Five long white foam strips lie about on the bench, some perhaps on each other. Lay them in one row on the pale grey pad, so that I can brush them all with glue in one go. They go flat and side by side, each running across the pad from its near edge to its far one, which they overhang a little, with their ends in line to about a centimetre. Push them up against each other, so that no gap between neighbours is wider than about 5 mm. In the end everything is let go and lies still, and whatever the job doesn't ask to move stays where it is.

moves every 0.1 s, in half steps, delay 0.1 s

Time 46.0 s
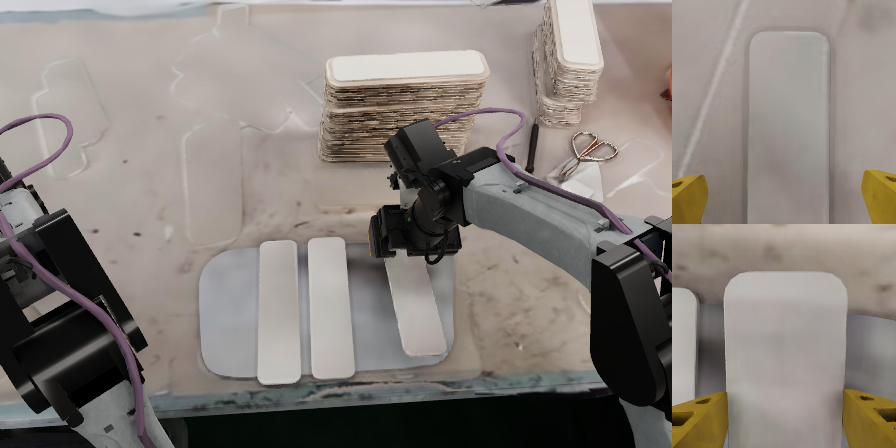C551 R527680385482592534598514514057 L396683373468591528562498579077

R488512519505520497500
R491512523505518497500
R490514521503518497500
R490514519503516497500
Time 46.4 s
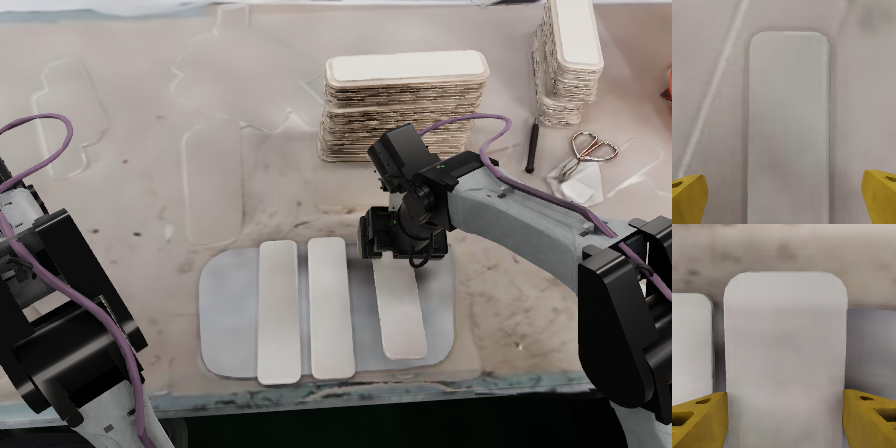C551 R523681384483592535599515509057 L396683373468591528562498579077

R494512518503514495500
R500512516503512495500
R506510517505510493500
R508510517503508493500
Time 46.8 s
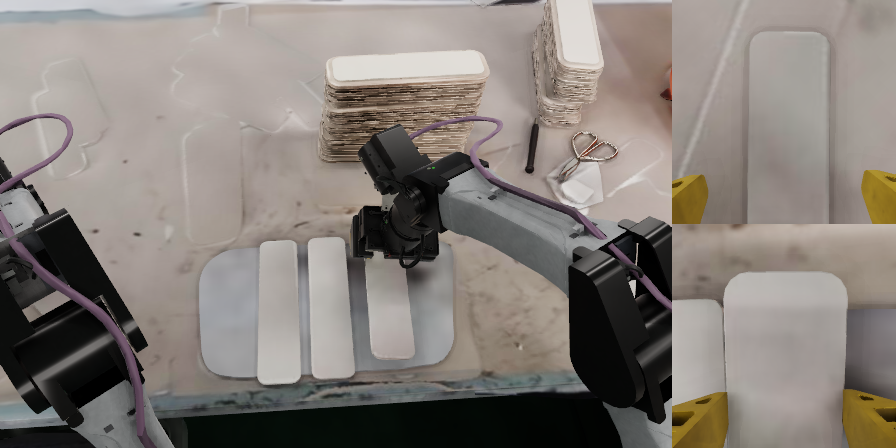C551 R521681385483592535599516506057 L396683373468591528562498579077

R510512516503508493500
R508512517503508493500
R507512515503508493500
R508512517503506493500
R507512515503506493500
